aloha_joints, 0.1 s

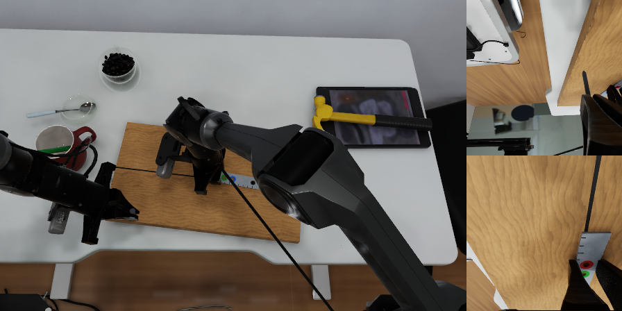R joints 50 150 -106 -10 65 -26, 321 -7 37, -5 -26 -97, 98 -19 0, 25. L joints -6 117 -31 -85 37 -9, 211 153 106, -6 -63 -77, 99 -11 1, 3. Camera -10 -8 844, 42 -4 -91, -1 -100 4
[-0.096, 2.049, -0.542, -1.479, 0.650, -0.159, 0.03, 0.874, 2.620, -1.847, -0.170, 1.132, -0.462, 0.25]

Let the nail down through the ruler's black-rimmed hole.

[-0.096, 2.049, -0.542, -1.479, 0.650, -0.159, 0.00, 0.876, 2.618, -1.840, -0.172, 1.128, -0.465, 0.45]
